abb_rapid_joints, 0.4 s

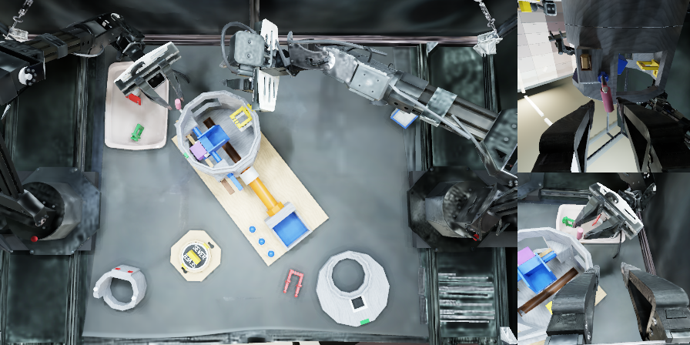R joints -34 15 3 51 28 -72, 260 58 216, 12 82 -56, 99 -4 15, 24. L joints 69 39 9 -68 108 -41, 231 172 139, -77 -63 1, 63 -77 -5, 24. Camera 7 6 846, 10 -2 -99, 0 -100 2
T_ROB_R: MoveAbsJ [-34.4,14.6,2.7,51.0,28.2,-71.7], vmax, fine, tool0;
T_ROB_R: g_MoveTo 23.8;
T_ROB_L: MoveAbsJ [68.7,38.8,9.4,-68.1,108.2,-41.0], vmax, fine, tool0;
T_ROB_L: g_MoveTo 23.9;

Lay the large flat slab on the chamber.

T_ROB_R: MoveAbsJ [-25.7,4.2,6.7,49.7,25.2,-102.3], vmax, fine, tool0;
T_ROB_R: g_MoveTo 25.2;
T_ROB_L: g_MoveTo 24.9;
